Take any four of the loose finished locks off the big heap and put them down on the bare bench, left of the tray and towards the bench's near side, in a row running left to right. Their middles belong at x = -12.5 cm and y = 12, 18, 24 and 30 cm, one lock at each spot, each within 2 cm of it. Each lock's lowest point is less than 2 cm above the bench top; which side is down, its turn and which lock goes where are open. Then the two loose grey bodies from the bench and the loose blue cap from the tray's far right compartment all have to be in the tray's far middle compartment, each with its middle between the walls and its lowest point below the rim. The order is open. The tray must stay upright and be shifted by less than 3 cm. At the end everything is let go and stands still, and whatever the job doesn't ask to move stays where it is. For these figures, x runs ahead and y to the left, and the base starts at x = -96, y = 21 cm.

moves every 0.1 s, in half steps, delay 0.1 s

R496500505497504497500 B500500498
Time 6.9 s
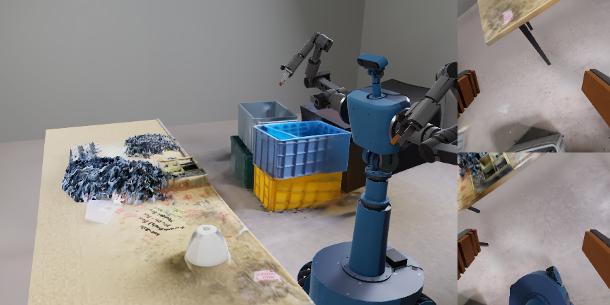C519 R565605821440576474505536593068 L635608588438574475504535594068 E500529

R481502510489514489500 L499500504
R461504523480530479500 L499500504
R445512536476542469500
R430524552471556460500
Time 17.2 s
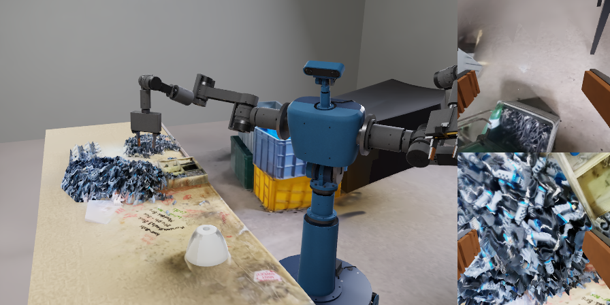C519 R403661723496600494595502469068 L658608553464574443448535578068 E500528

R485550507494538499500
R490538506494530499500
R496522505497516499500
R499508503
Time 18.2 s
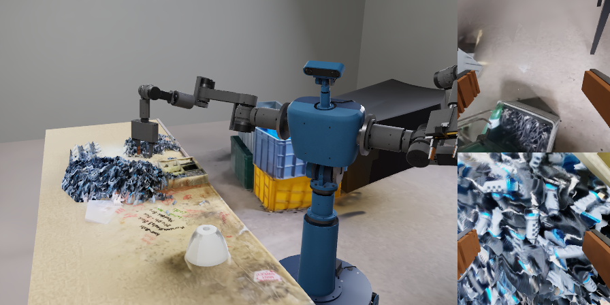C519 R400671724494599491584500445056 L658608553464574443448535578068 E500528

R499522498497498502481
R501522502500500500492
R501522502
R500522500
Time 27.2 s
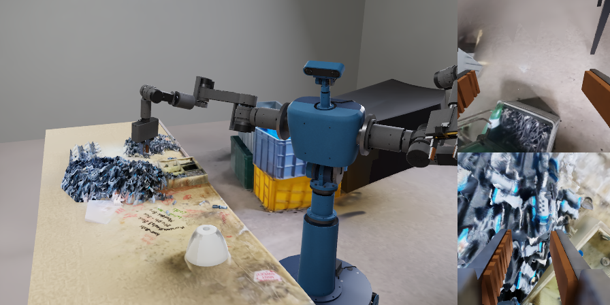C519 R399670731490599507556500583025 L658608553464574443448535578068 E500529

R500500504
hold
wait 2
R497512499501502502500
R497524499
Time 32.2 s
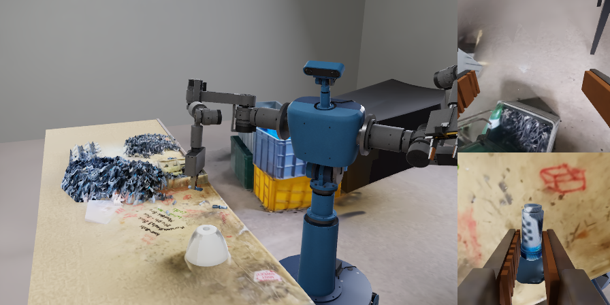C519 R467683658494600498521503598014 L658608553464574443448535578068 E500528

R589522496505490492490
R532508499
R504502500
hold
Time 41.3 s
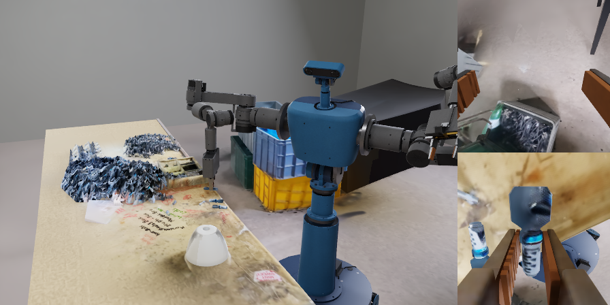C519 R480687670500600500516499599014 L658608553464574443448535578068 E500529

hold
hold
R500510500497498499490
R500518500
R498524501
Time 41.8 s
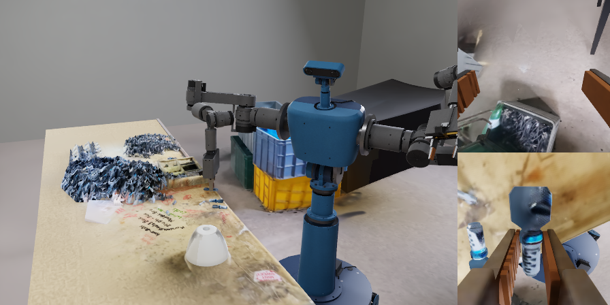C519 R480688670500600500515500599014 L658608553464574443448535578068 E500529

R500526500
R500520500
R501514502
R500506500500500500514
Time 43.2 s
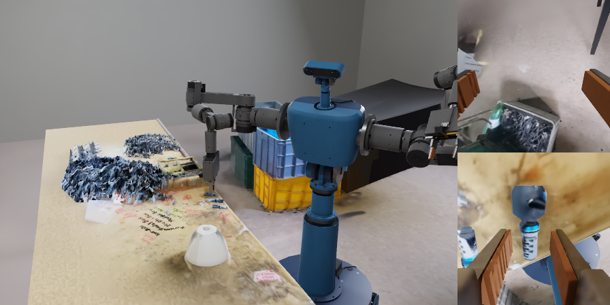C519 R480690670501600500515500599025 L658608553464574443448535578068 E500529

R499472498
R500470500
R500470500
R500472500
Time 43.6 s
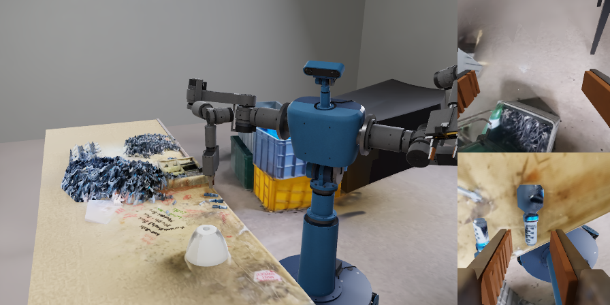C519 R480684670501600500515500599025 L658608553464574443448535578068 E500529

R500478500
R500490500
hold
hold
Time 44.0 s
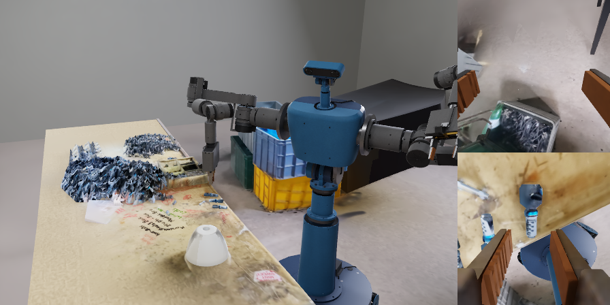C519 R480680670501600500515500599025 L658608553464574443448535578068 E500529

hold
R493498497500506500500
R471492492497520502500
R440486488492538503500
R410478488489556502500
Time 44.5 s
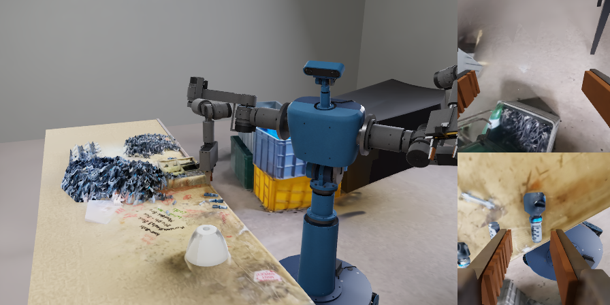C519 R476679669500600498526501597025 L658608553464574443448535578068 E500529

R384472495489572502500
R366470509488584503500
R349468527485594502500
R335468549484600501500
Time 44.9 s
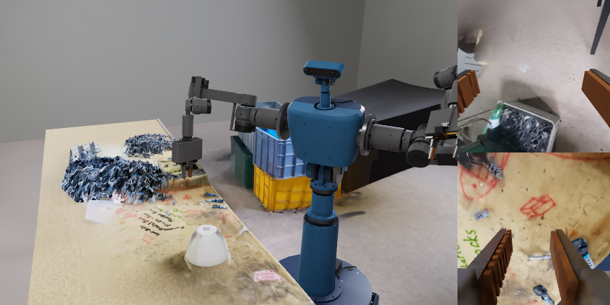C519 R450673669495599491574510566025 L658608553464574443448535578068 E500529

R333470572483606499500
R339476597483608496500
R353484616485604495500
R368490632485602495500
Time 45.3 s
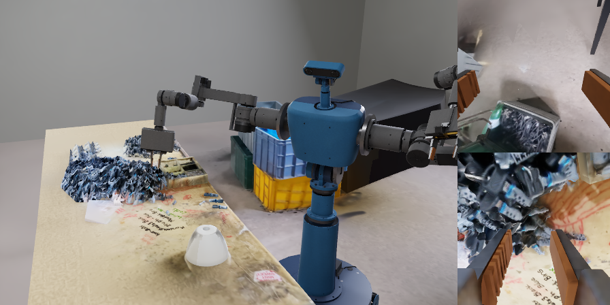C519 R415667686486598486599512491025 L658608553464574443448535578068 E500529

R390496640487596494500
R414504637489586493500
R435508626490576495500
R454510611492562495500
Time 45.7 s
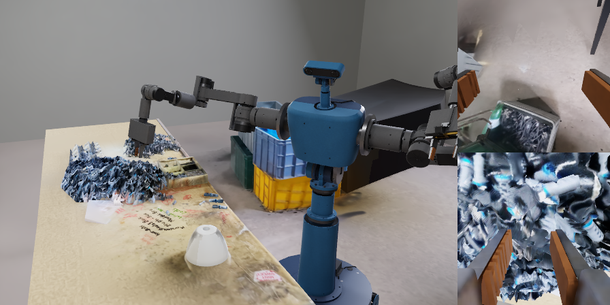C519 R393667715482598488570505429025 L658608553464574443448535578068 E500529

R471510582495544496500
R483506548496526498500
R494502520497510499500
R500500504
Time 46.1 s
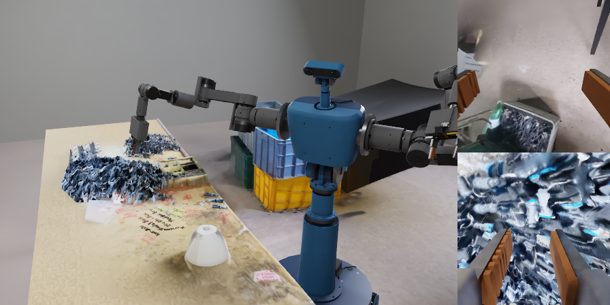C519 R388669730481598490548500412025 L658608553464574443448535578068 E500529

hold
hold
hold
R498512501
R499524498
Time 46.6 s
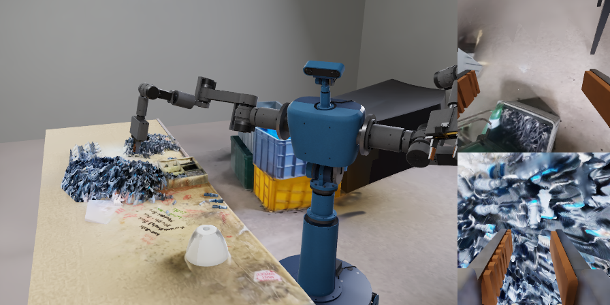C519 R388669730481598490547500412025 L658608553464574443448535578068 E500529

R500528500502498499500
R500530500
R500530500
R500528500
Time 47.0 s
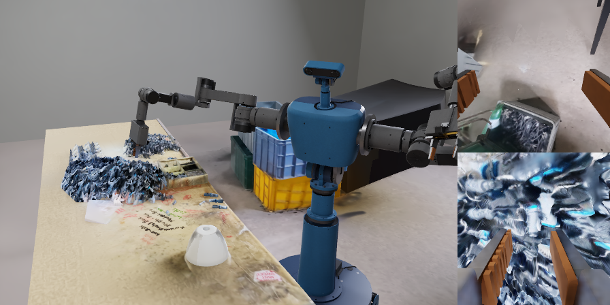C519 R387674730481598490548500412025 L658608553464574443448535578068 E500529

R498528501500498500500
R498526501
R500526500
R500524500
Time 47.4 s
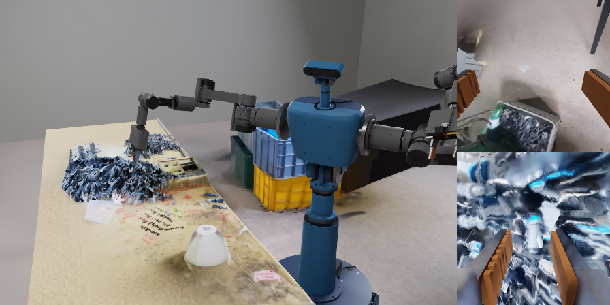C519 R387680730481598490549500413025 L658608553464574443448535578068 E500528

R501520502
R501516502
R500510500
R500508500
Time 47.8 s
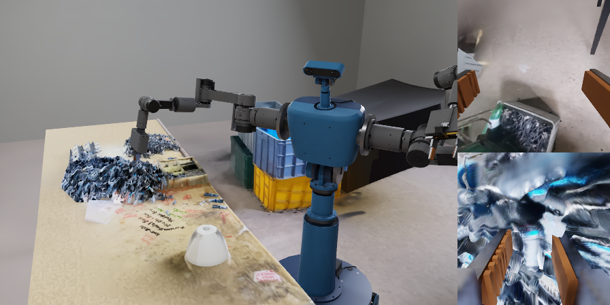C519 R387684730481598490549500413025 L658608553464574443448535578068 E500528

R500504500500500500483
R501502502500500500483
R501500502500500500494
R500500500500500500495
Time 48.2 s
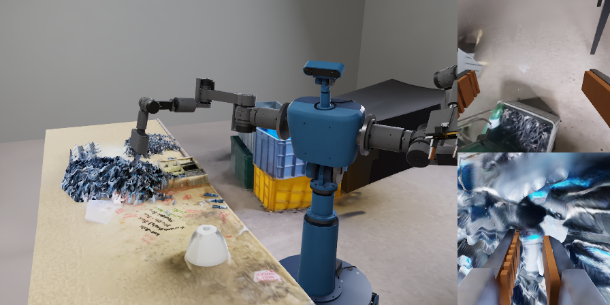C519 R387685730481598490549500413014 L658608553464574443448535578068 E500528

R500500500500500500495
R500490500
R500480500
R500474500
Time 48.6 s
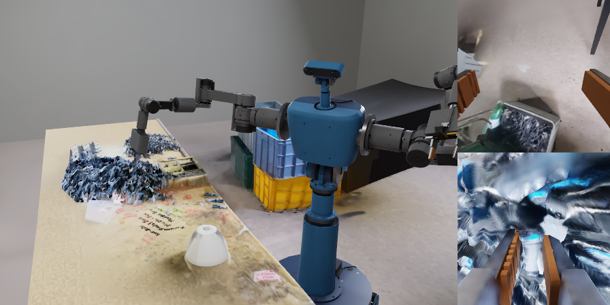C519 R387684730481598490549500413014 L658608553464574443448535578068 E500529

R500472500
R500472500
R500472500
R499470498
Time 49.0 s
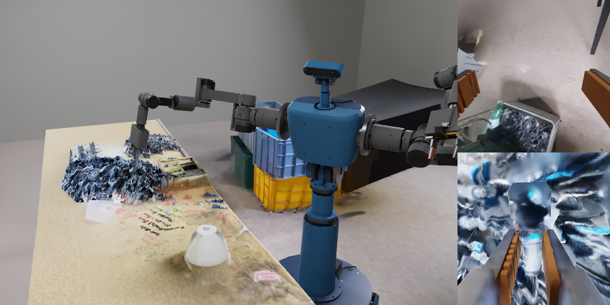C519 R388678730481598490548500413014 L658608553464574443448535578068 E500529

R499470498
R500472500
R500482500
R499482498
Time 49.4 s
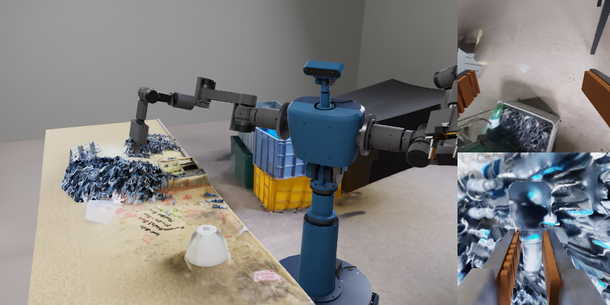C519 R388673730481598490548500413014 L658608553464574443448535578068 E500529

R500476500
R500470500
R500470500
R499470498
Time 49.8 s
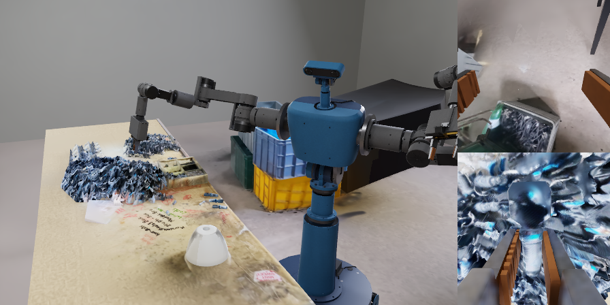C519 R388668730481598490548500413014 L658608553464574443448535578068 E500529

R499472498
R499472498
R500482500
R500494500
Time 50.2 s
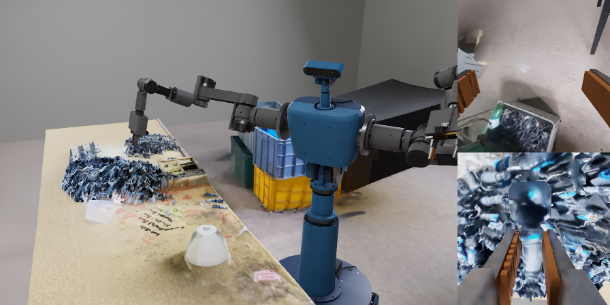C519 R387662730481598490549500413014 L658608553464574443448535578068 E500529

hold
hold
hold
R503500493500496500490
R510498475503482501490
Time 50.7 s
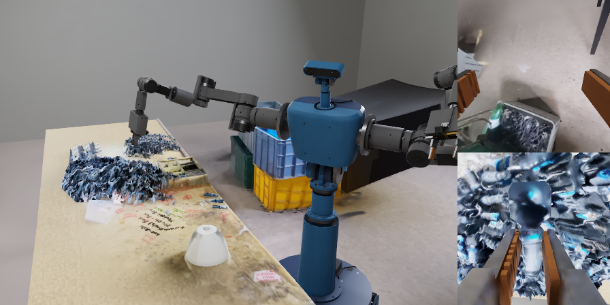C519 R387662730481598490549500413014 L658608553464574443448535578068 E500529

R521500451507466503490
R533502429509450504490
R549506412512436504490
R566514399514424503490
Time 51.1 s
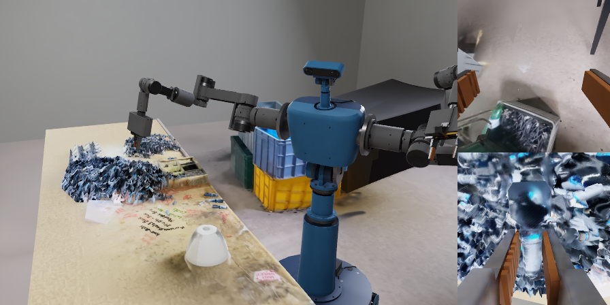C519 R393661718482598489573506432014 L658608553464574443448535578068 E500529

R584522393515414502490
R602528396516408499490
R618536402517402497490
R629542416516400495490
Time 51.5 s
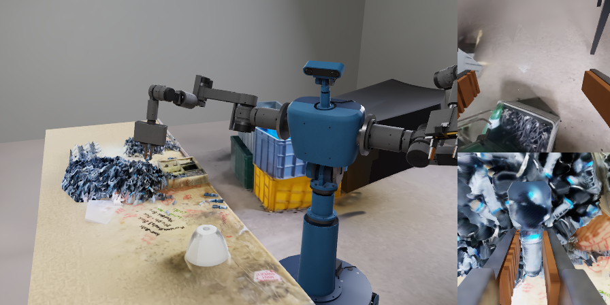C519 R412666696488599491599511493014 L658608553464574443448535578068 E500529

R643548431516400492490
R644548452516404492490
R646550469515404490490
R639546488513412487490
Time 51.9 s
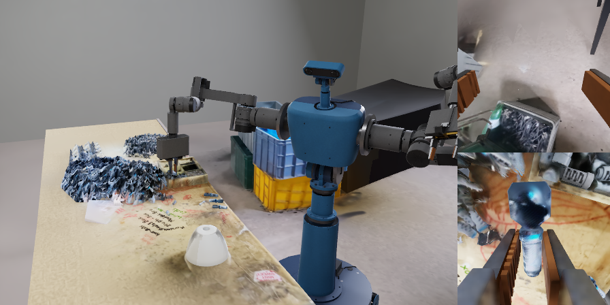C519 R442676682498600498576503565014 L658608553464574443448535578068 E500529

R627540503512422485490
R611534511510432486490
R588526516508446490490
R563518514506460491490
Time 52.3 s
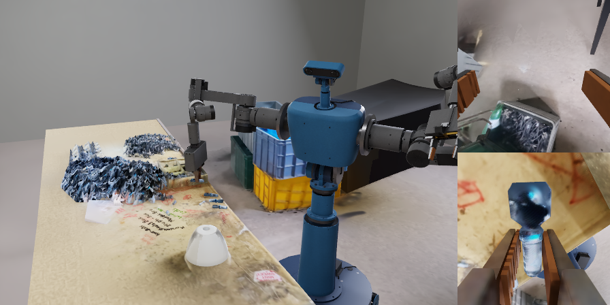C519 R467684683506600507530491595014 L657608553464574443448535578068 E500529

R536510508503478493490
R514504503501492497490
hold
hold
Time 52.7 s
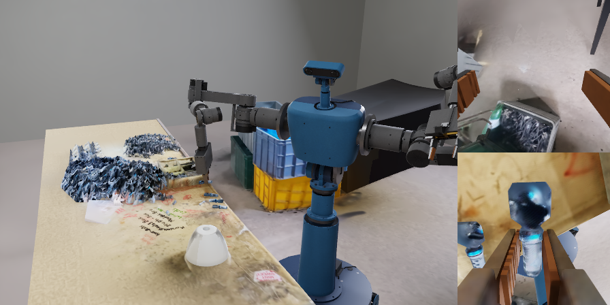C519 R474686684508599511515488598014 L657608553464574443448535578068 E500529

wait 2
R500510500
R499518498501500502490
R499522498
R500526500
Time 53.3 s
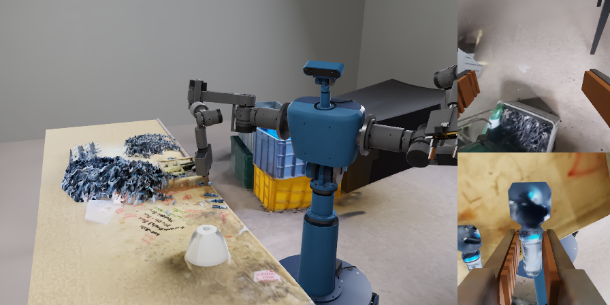C519 R474689684508599511514488598014 L657608553464574443448535578068 E500529

R500520500
R500514500
R500508500500500500514
R500502500500500500511
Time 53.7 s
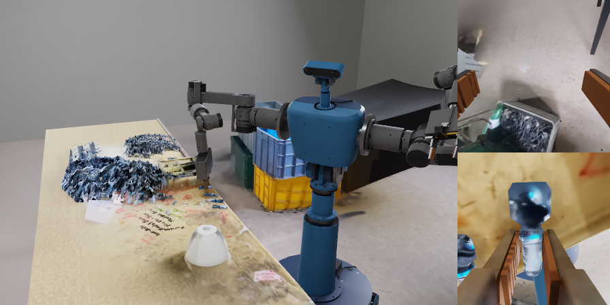C519 R474692684508599511514488598018 L657608553464574443448535578068 E500528

hold
hold
hold
hold
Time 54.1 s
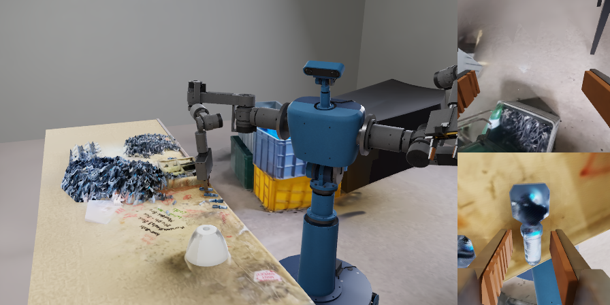C519 R474693684508599511514488598025 L657608553464574443448535578068 E500529

R500490500
R500480500
R500474500
R500472500
R500472500
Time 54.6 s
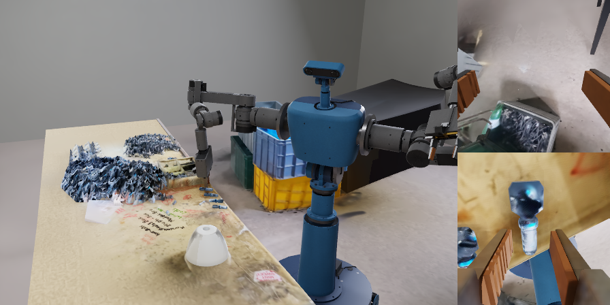C519 R475689684508599511514487598024 L657608553464574443448535578068 E500529

R500472500
R499470498
R499470498
R500472500
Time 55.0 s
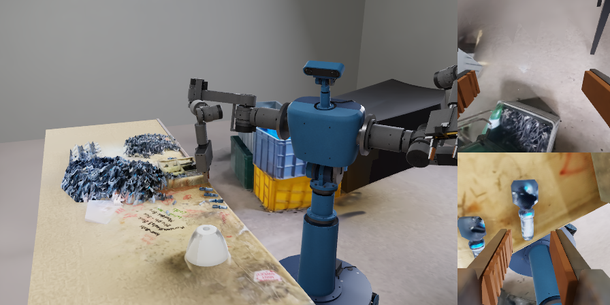C519 R474683684508599511514488598024 L657608553464574443448535578068 E500529

R500478500
R500490500
hold
hold
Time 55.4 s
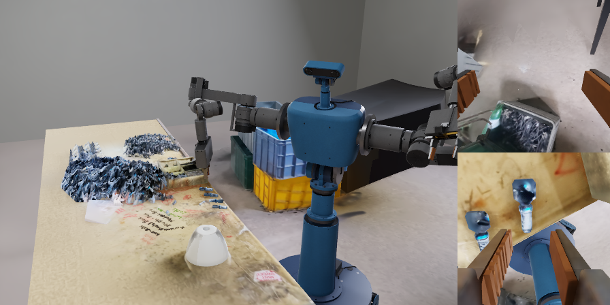C519 R474679684508599511514488598024 L657608553464574443448535578068 E500529

hold
R499500498500504500500
R495500492500510500500
R489502483499518503500
R482504476500530504500
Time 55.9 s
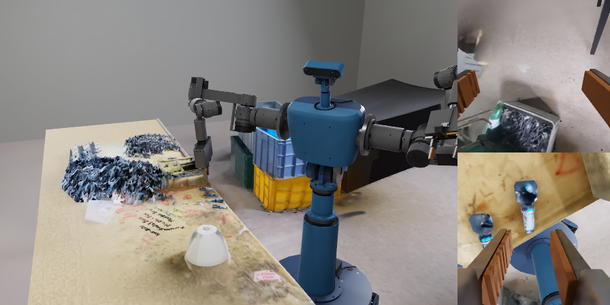C519 R474679683508599511520488597024 L657608553464574443448535578068 E500529

R476504470499538503500
R473506465498544504500
R470508460499550506500
R468508456500554504500
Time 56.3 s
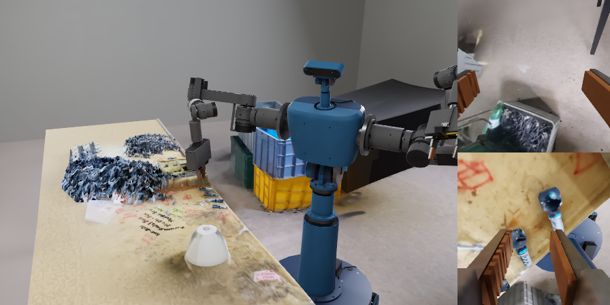C519 R468680676508599507549490587024 L657608553464574443448535578068 E500528

R465510456500558504500
R461512456502560506500
R460514455502562506500
R460514455499564506500
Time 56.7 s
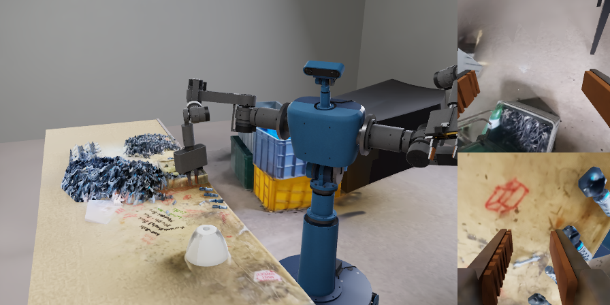C519 R460682667506600505582492556024 L657608553464574443448535578068 E500528

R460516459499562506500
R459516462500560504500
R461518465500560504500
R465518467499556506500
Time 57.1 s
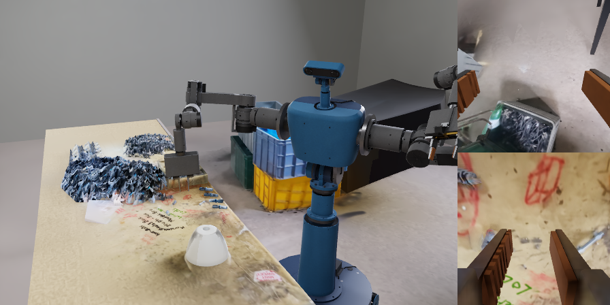C519 R452685658504600501599496512024 L657608553464574443448535578068 E500528

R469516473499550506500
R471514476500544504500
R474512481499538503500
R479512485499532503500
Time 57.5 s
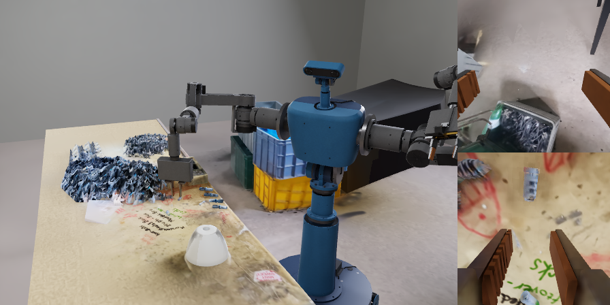C519 R445688653501600500597499475024 L657608553464574443448535578068 E500528

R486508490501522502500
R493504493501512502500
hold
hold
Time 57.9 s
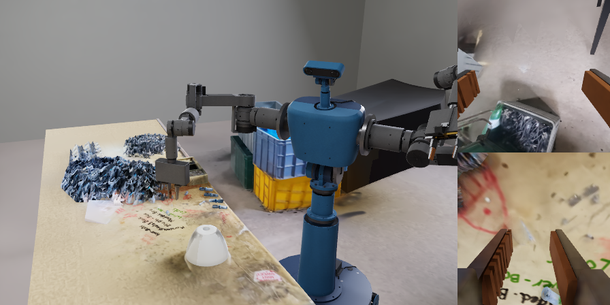C519 R442690651499600500592501462024 L657608553464574443448535578068 E500528

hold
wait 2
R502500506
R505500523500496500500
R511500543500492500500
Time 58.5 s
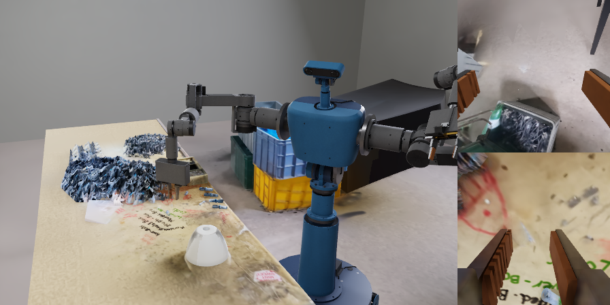C519 R443690652499600500593501462024 L657608553464574443448535578068 E500528

R518500559500492500500
R525502569500492500500
R531502572500490500500
R531502568499490498500
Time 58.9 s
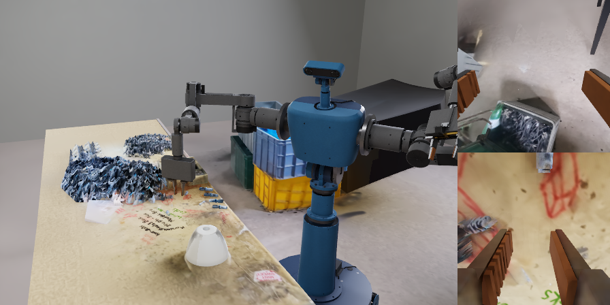C519 R448691664499600500595501469024 L658608553464574443448535578068 E500529

R528502556500494500500
R517502534500498500500
R506502513
hold
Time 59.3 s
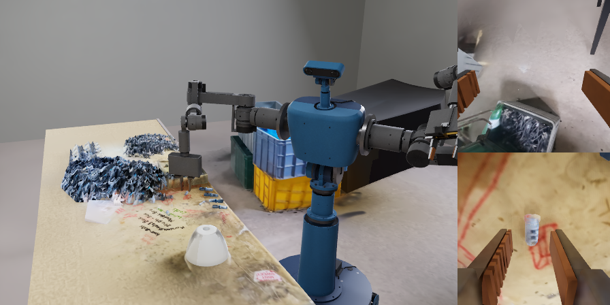C519 R452691674500600500596500472024 L657608553464574443448535578068 E500529

hold
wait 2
R502510496
R503522493500502500500
R502520496
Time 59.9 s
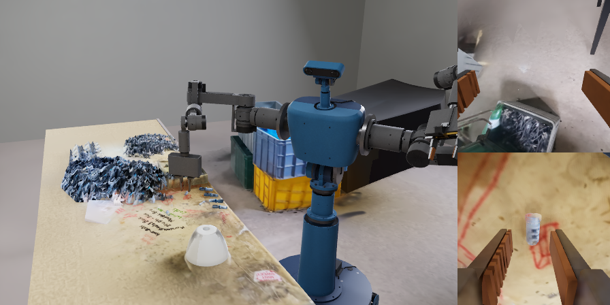C519 R452692673500600500596500472024 L657608553464574443448535578068 E500529

R502514499
R500512500
R500508500500500500483
R500502500500500500483
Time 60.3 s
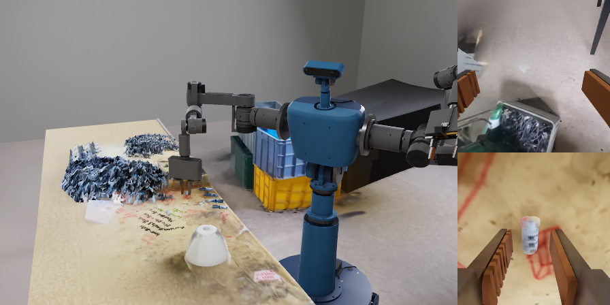C519 R453695673500600500596500472018 L657608553464574443448535578068 E500529

hold
hold
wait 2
R500490500
R500480500
